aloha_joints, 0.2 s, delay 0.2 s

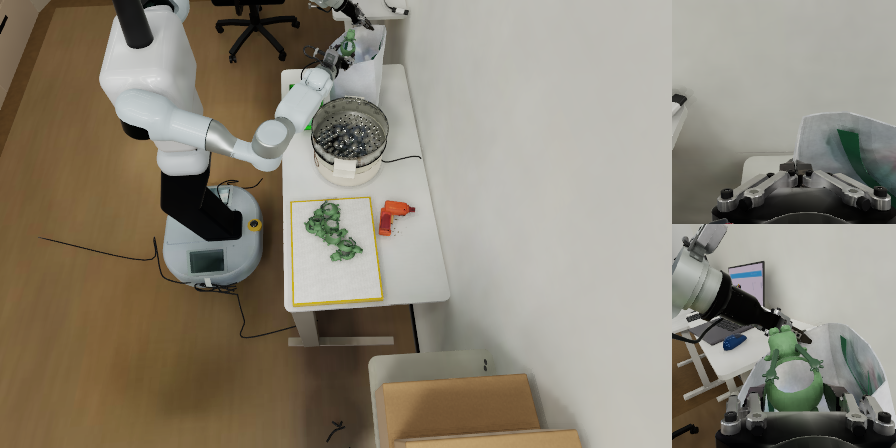R joints 16 76 -64 75 92 -5 0, 611 277 336, 42 87 -27, 84 -49 -25, 58. L joints 123 42 -62 -75 -124 15 -9, 730 433 301, 73 1 -68, -1 -100 -4, 3. Camera 469 -1011 1415, 4 45 -89, 100 -8 0
[2.141, 0.726, -1.090, -1.303, -2.171, 0.263, -0.162, 0.03, 0.274, 1.329, -1.117, 1.302, 1.609, -0.093, 0.007, 0.64]

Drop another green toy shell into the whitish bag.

[2.141, 0.726, -1.090, -1.303, -2.171, 0.263, -0.162, 0.00, 0.263, 1.393, -1.120, 1.240, 1.598, -0.077, -0.003, 0.96]
